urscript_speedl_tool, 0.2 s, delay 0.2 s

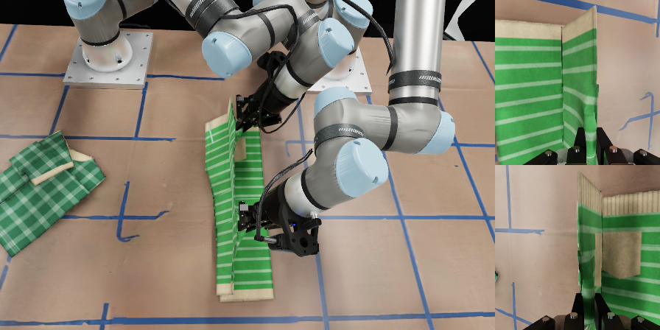R 30 660 491, -50 87 -1, 87 50 2, 12. L 40 666 236, -50 86 0, -86 -50 -2, 11. Camera 810, 6 86 50, 100 -7 0

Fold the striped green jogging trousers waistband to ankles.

speedl(in_tool([-0.003, 0.057, 0.003, 0.20, 0.00, 0.00]), a=5) # right
rq_move(255) # right
speedl(in_tool([0.003, -0.059, -0.001, -0.20, 0.01, 0.01]), a=5) # left
rq_move(255) # left
